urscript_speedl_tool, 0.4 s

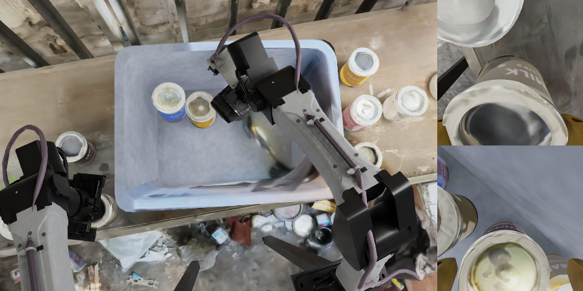R 42 778 271, -24 92 31, 72 -5 69, 84. L -261 775 12, 3 100 -6, 10 5 99, 72. Camera 885, 0 98 19, 100 0 0

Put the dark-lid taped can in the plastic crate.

speedl(in_tool([0.015, 0.007, -0.052, -0.02, 0.05, 0.00]), a=5) # right
rq_move(26) # right
speedl(in_tool([0.015, -0.015, -0.146, 0.01, 0.00, 0.43]), a=5) # left
rq_move(75) # left
